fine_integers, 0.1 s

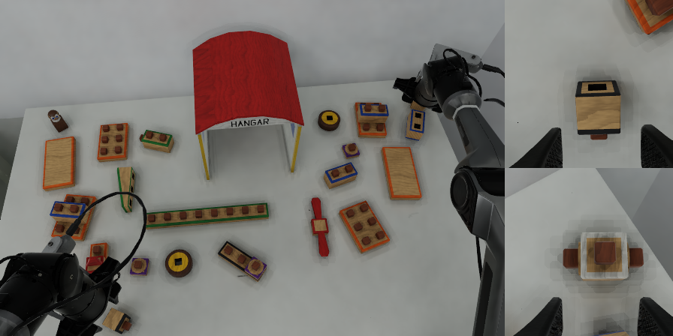R 579 -416 66, 44 -27 -86, -52 -85 0, 43. L 185 268 83, -1 0 -100, 87 -50 -1, 44. Camera 31 36 772, 50 -6 -86, -11 -99 0
57875,-41642,6622,27841,-7874,7762,4304,18453,26798,8303,-27136,-15712,89,4405

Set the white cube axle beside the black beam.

58440,-42470,9286,27458,-7730,8574,4462,18462,26814,8306,-27127,-15712,95,4484
